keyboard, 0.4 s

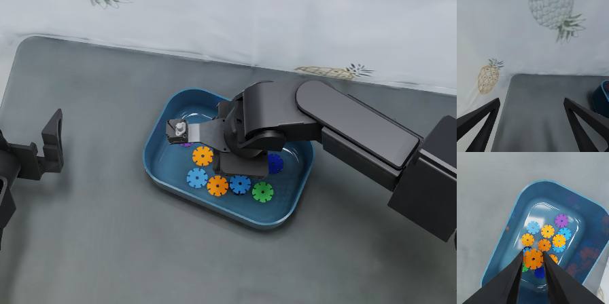R -10 947 322, -34 94 -3, -4 1 100, 30. L -289 916 382, 16 36 92, 99 -3 -15, 99. Camera 1030, 0 94 33, 100 0 0

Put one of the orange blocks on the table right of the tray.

R> d46 r26 s11 e1 x5
